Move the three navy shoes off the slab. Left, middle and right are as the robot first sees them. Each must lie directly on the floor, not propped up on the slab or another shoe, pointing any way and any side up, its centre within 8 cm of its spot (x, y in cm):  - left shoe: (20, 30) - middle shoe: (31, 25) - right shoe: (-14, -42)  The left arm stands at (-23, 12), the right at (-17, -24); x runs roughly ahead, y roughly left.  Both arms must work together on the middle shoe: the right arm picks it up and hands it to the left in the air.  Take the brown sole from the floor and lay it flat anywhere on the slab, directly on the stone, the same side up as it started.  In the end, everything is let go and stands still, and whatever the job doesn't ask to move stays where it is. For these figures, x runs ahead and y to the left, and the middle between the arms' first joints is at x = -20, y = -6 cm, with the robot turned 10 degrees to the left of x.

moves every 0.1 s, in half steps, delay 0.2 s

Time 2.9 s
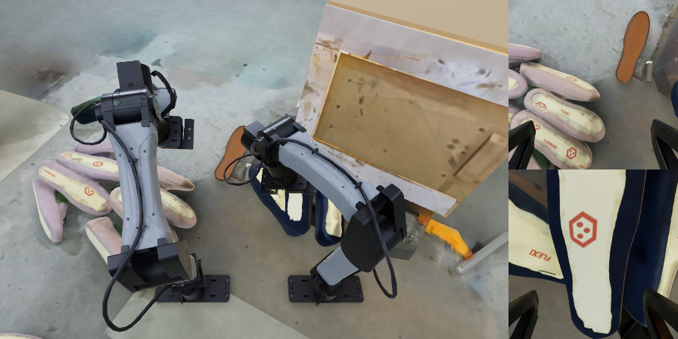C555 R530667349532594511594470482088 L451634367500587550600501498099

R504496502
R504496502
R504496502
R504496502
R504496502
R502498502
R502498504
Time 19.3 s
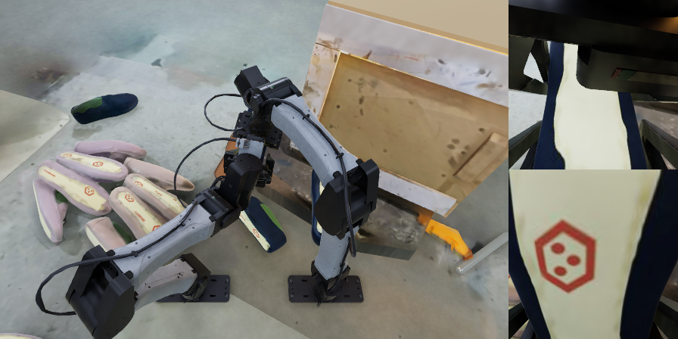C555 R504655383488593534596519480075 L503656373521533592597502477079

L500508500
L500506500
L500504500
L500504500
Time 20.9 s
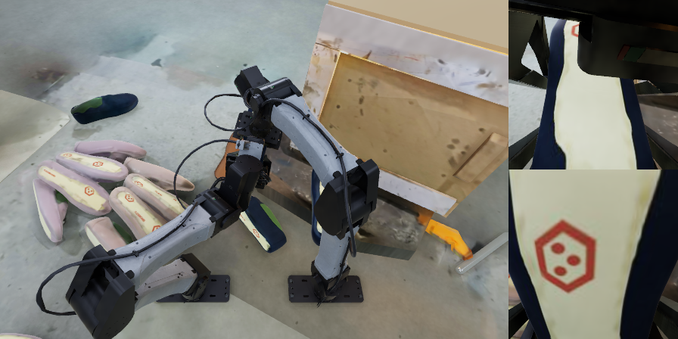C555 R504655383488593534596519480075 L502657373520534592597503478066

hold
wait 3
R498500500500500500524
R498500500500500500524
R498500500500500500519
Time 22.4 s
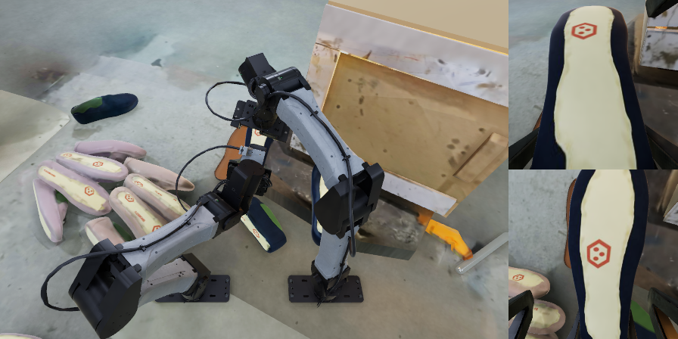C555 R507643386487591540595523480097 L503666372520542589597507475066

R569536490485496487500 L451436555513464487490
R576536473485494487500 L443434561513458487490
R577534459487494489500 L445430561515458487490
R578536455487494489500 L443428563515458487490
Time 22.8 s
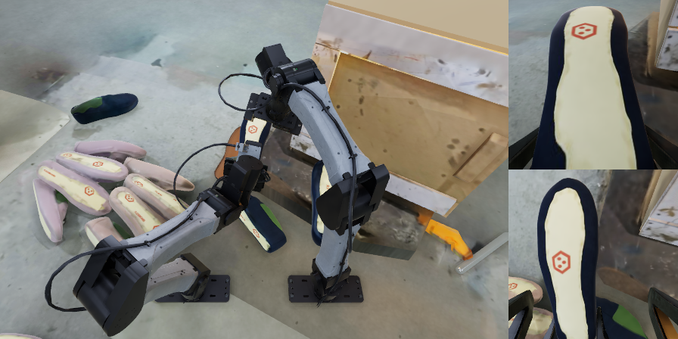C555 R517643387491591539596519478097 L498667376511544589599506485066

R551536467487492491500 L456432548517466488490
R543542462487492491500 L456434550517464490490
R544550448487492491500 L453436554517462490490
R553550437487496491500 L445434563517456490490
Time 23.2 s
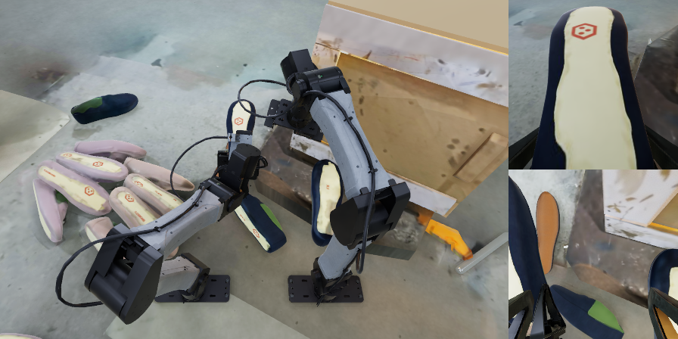C555 R528644381494592540596515478097 L492666383498544590600506499066

R546544430489496491500 L441434564521454490490
R537548424489496491500 L443432563523454490490
R535556421487496489500 L445434561523454490490
R529550443487498491500 L454434548521462492490
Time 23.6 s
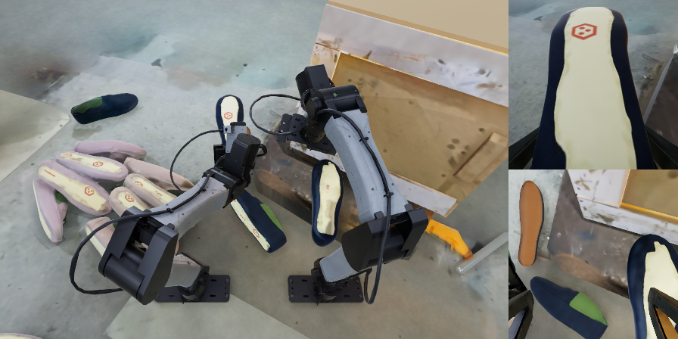C555 R536646370496592540597513479097 L486667391485545588599505515066

R527548443487498489500 L454436548523462492490
R528554435485500489500 L452436550523460492490
R533558421485500487500 L449438559524454494490
R528548435487500489500 L452438546524460496490
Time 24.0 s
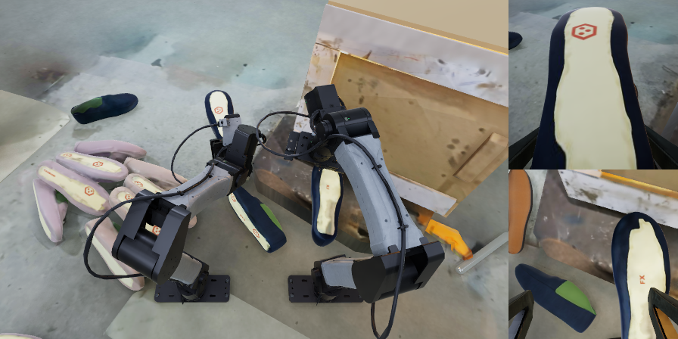C555 R540649360498592540597511479097 L482667397474544586596503527066

R528554437485500489500 L450438547524458496490
R532564433483500487500 L446440549524456496490
R537570422483500487500 L443440557526450496490
R527556445483500489500 L449442539522458498490
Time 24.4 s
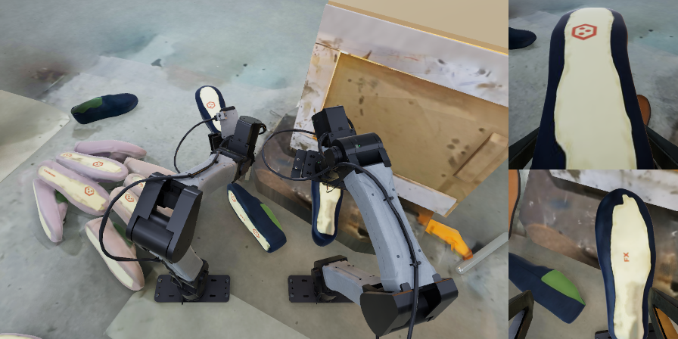C555 R544653349501591541597509479097 L478667405463542583592501540066

R528568459483498489500 L447444537522458498490
R531586465481498492500 L443442541522454500490
R535600463479498492500 L440442552524450500490
R520574472481496494500 L431444558526444500490
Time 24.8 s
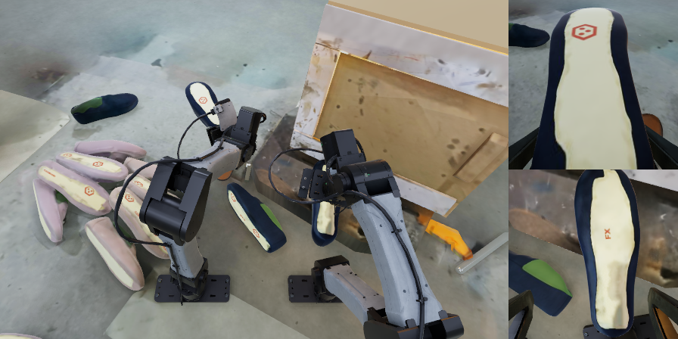C555 R549659341504591541597506477097 L474668412452541577585500553066

R504550482482492498500 L425446563526438500490
R497536490484494499500 L436442544526448502490
R497536492484494499500 L434440544530446503490
R497536490484496499500 L430438548529440505490
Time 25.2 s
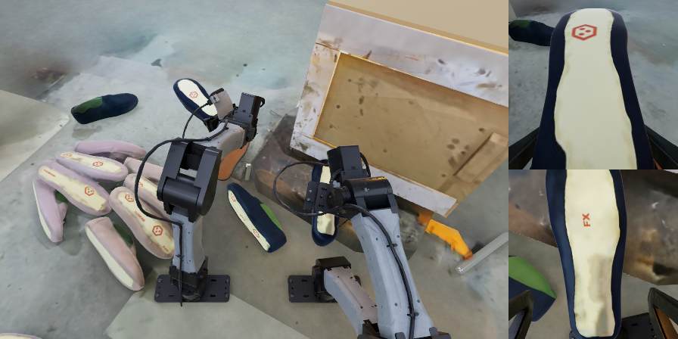C555 R552664338507591541597503477097 L468670423439542567573498568066

R497534490484496501500 L439436540529448505490
R495530492484498501500 L439448534533450507490
R496524496486498501500 L439456532529450509490
R496524496486498501500 L450480529527458512490
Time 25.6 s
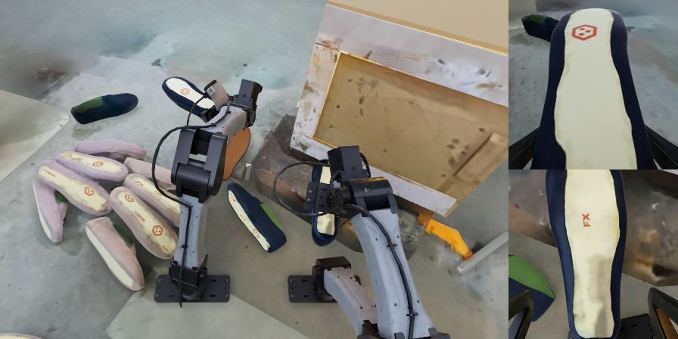C555 R552664338507591541597503477097 L463672430429543556561496579066

R496524496486498501500 L457506514525466512490
R496524496486496501500 L464492497520474516490
R496524496486496501500 L471488495514480517490
R496524496486498501500 L473492490507484515490
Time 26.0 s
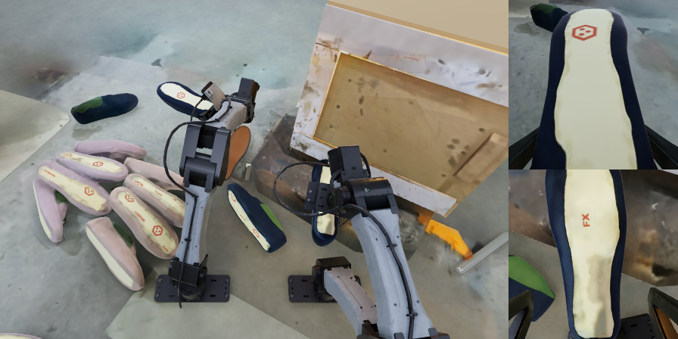C555 R552664338507591541597503478097 L461680436425543550552492585066

R496524496486498501500 L475512488499486514490
R496524496486498501500 L479538486493490513490
R496524496486498501500 L480554484487494509490
R496524496486498501500 L482560482483496510490
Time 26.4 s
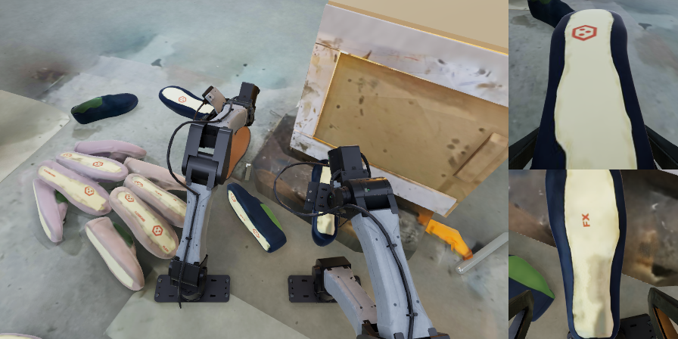C555 R552664338507591541597503478097 L462686437426545550552492585066

R494524497486498501500 L482544484487494509490
R495522494488498501500 L477510486495492512533
R495518494492498501500 L473486486499490516533
R497516492492498501500 L473488486499490514525
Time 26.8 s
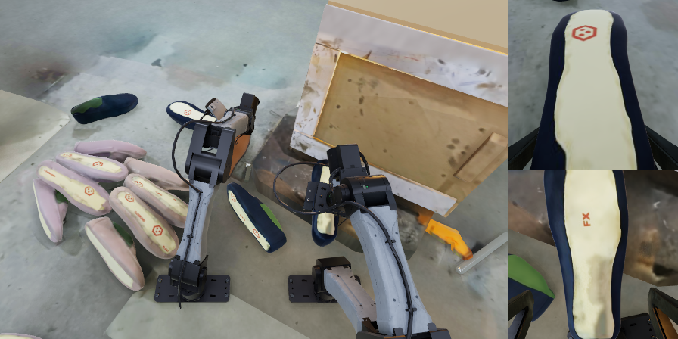C555 R552665339506592539597502478097 L463697435429551548554497584073

R497516492492500501500 L479496488497492510500
R497516492492500501500 L481498488497494508500
R497516492494500501500 L483500489497494506500
R499516492492500501500 L491472485495494507500
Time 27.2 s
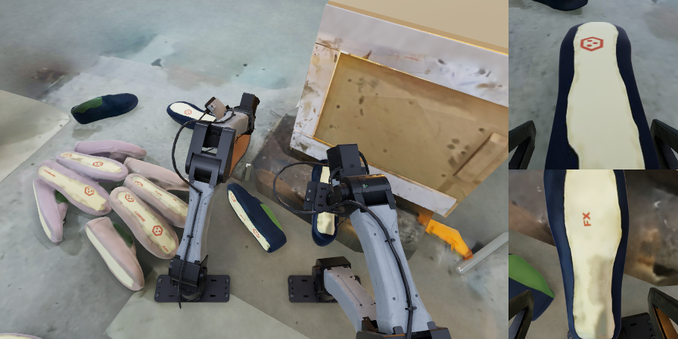C555 R552665339506592539598502478097 L462695435426548547553498585098

R499516492492500501500 L500444478495494507500
R497516494492498501500 L507426483500496504500
R497516492492498501500 L515418485502502502500
R497516492492498501500 L524414480500508500500
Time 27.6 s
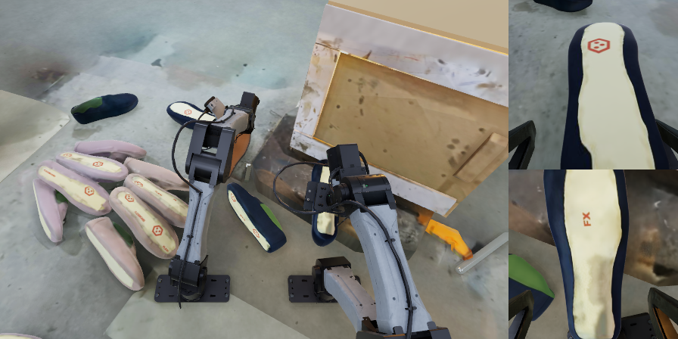C555 R552665339506592539598503478097 L461693433424549543551504586098

R497516492492498501500 L534440475488520495500
R497516492494498501500 L538470473477530492500
R497516494494498501500 L537504465465538491500
R499514494494500501500 L537528461459544492500
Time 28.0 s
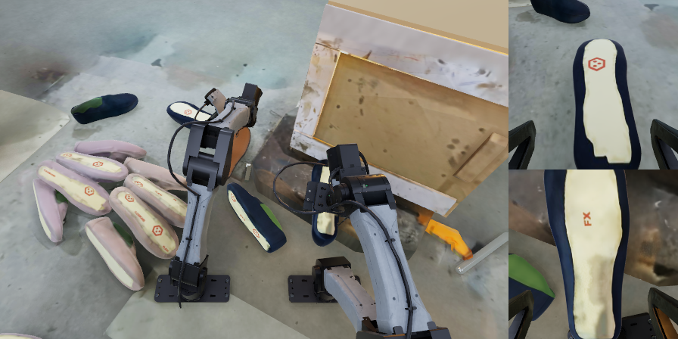C555 R552665339506592538598503478097 L465682431429551548557502582098

R499512494 L541536460455546492500
R497512494 L543532460455548492500
R497512494 L541526462459546492500
R500512496 L537524463463542491500
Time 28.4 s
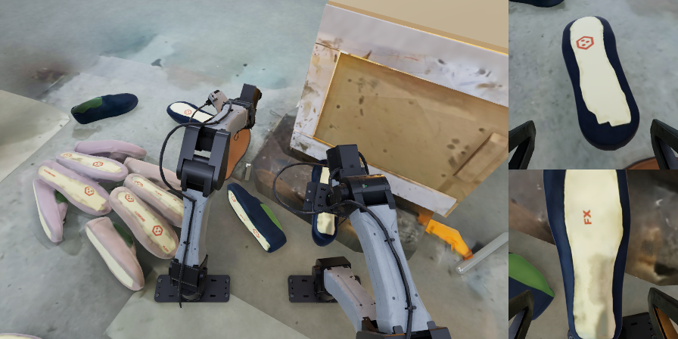C555 R552665339506592538598503478097 L469686427442564551572511568098

R499512494 L531520465467536493500
R499512494 L521516470476526496500
R499512494 L517514470478522498500
R499512494 L513514469478520498500
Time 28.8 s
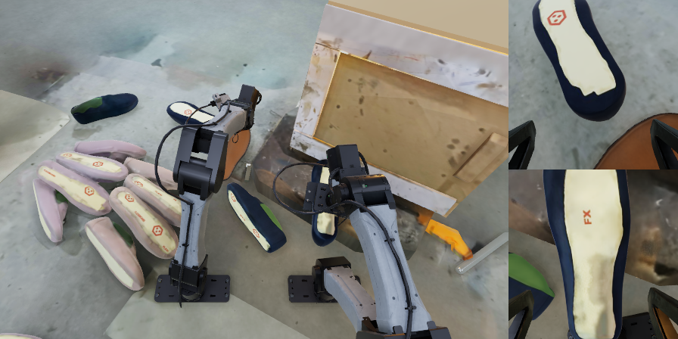C555 R552665339506592538598503478097 L474688425454573551583515553098

R499512494 L513514467478520498500
R499512494 L513512467478520496500
R499512494 L511512467478520496500
R499512494 L508508473482514498500
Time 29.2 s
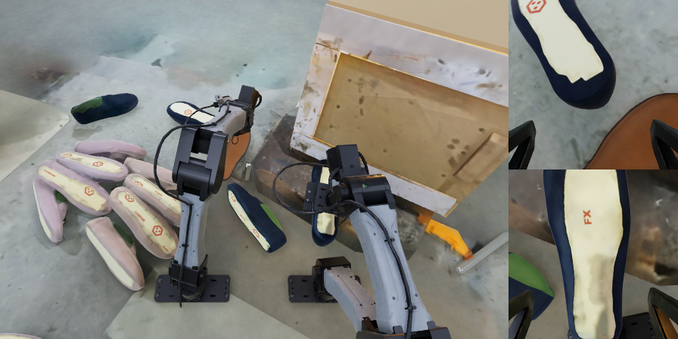C555 R552665339506592538598503478097 L476690423460577549588517545098

R499512494 L504506476488510499500
R499512494 L500502480490506501500
R500510496 L498500480492504501500
R500506498 L496500480494502501500
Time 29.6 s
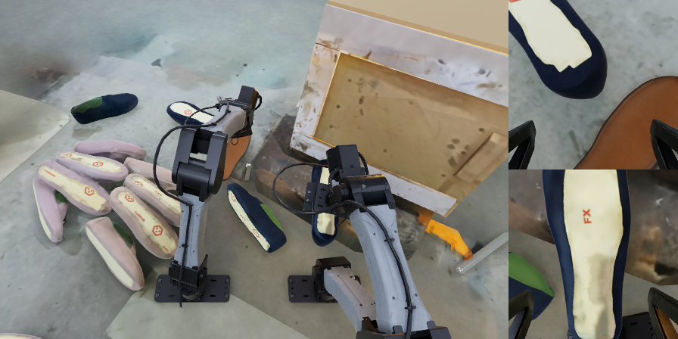C555 R552666338506593537598502478097 L478691422464580548590517539098

L496498480494502503500
L496500480494502503500
L496498482494502503500
L494498482494502503500
L494498482494502503500
L494498482494502503500
L494498482494502503500
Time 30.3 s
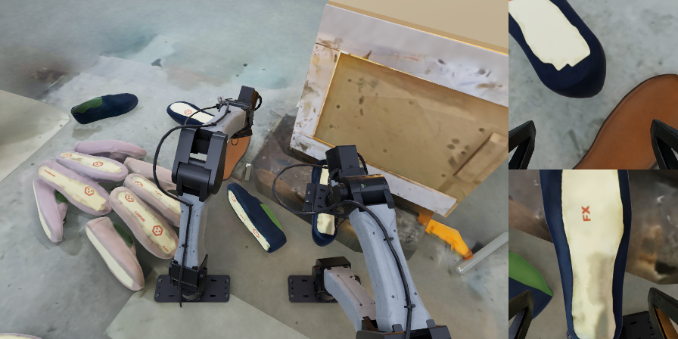C555 R552667338506593536598502478097 L478691422464580547591517539098

L494498482494500503500
L495498484
L495500484
L495500486
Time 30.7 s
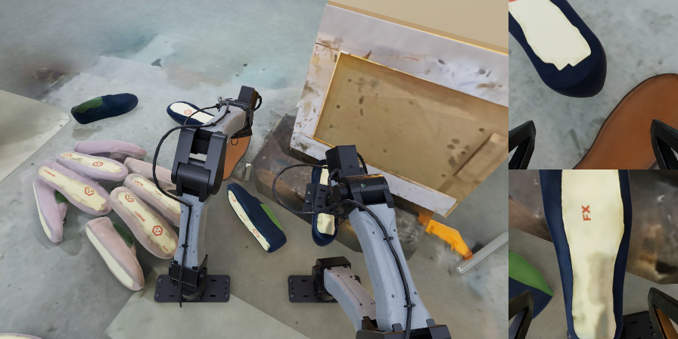C555 R552667338506593536598502478097 L478691421464581547591518538098

L495500486
L495500486
L495500486
L495500486
L497500488
L497500492
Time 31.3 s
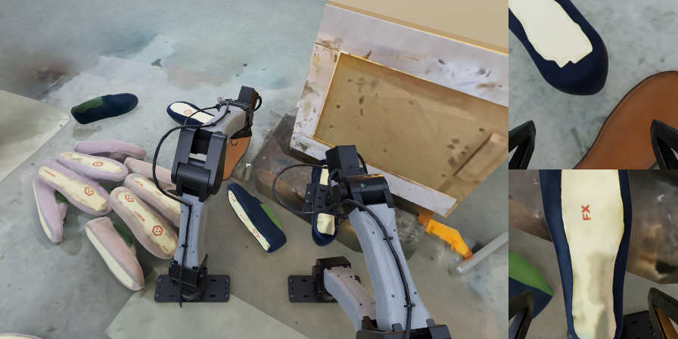C555 R552667338506593536597502478097 L477691421464581546591519538098

L497500494
L498502496
L498502496
L498502496
L498502496
L500502496
L500502496
L498502496
L498502496
L498502496
R503518506502496498500 L503504492490512497500
R505538512504494496500 L509508487481522494500
R506548518506494495500 L517510484475532490495
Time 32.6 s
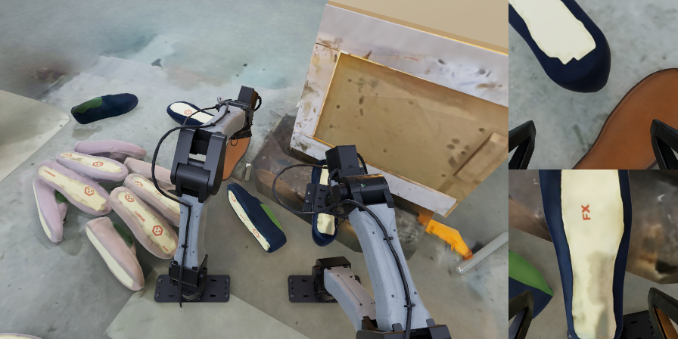C555 R552668338506593535597502478097 L477691420464582545591519537098

R506546520504494498500 L519508488473536488495
R506542520 L518502494475538486494
R504540520 L520496504476538484500
R503534516 L522500504476538484500
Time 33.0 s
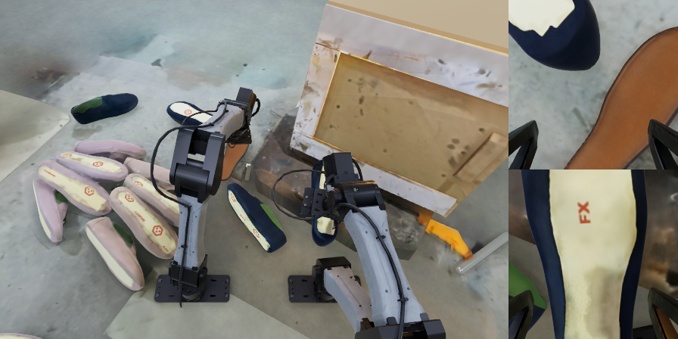C555 R552677341507593537598501479097 L479693415474590536596521519092

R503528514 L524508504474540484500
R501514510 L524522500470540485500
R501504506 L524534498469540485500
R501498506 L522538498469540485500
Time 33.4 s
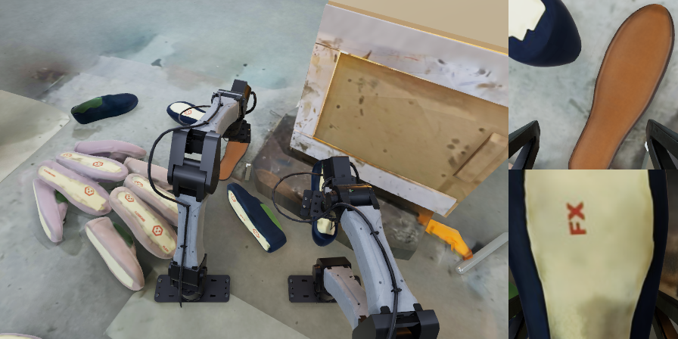C555 R553682343507593536598501479097 L482690413486595528599515499090

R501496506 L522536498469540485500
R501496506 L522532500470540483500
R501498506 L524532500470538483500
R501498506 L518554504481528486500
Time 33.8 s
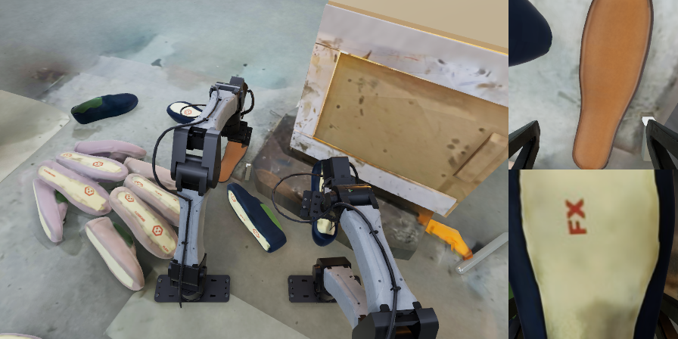C555 R553682343507593536598501480097 L484691410494599513597508479090

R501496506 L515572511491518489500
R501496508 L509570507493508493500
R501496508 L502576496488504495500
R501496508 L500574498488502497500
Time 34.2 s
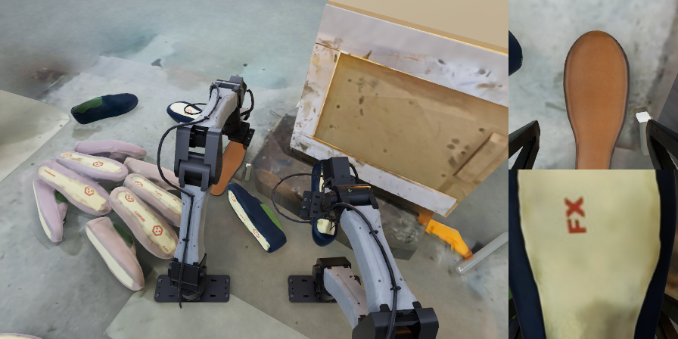C555 R553683343507593536598501480097 L486695411500600509594503467090

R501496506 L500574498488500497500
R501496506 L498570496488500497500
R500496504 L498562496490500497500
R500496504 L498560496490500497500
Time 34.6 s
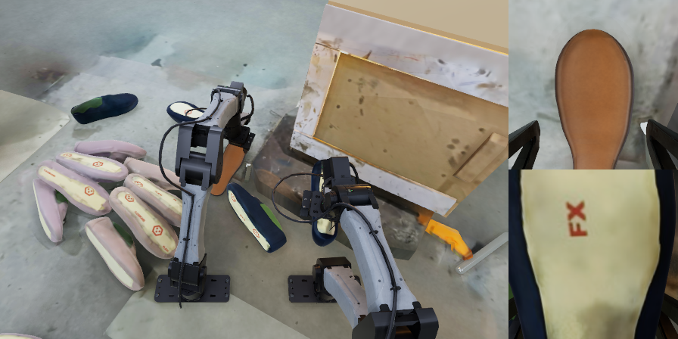C555 R553682343507593536598501480097 L486700412501600508594502467090

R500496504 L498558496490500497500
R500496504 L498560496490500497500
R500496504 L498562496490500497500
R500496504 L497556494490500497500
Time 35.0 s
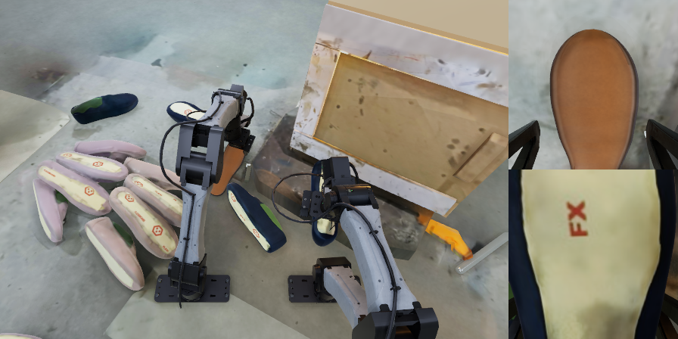C555 R553682343507593536598501480097 L486703412501600509594502466090

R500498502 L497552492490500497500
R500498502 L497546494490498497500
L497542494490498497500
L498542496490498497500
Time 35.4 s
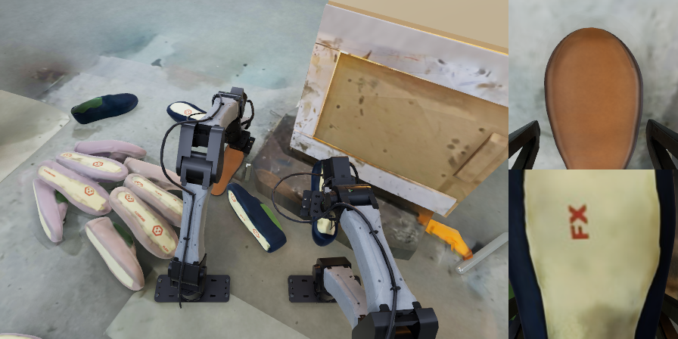C555 R553682343507593537598501481097 L486705412501600508594502466090

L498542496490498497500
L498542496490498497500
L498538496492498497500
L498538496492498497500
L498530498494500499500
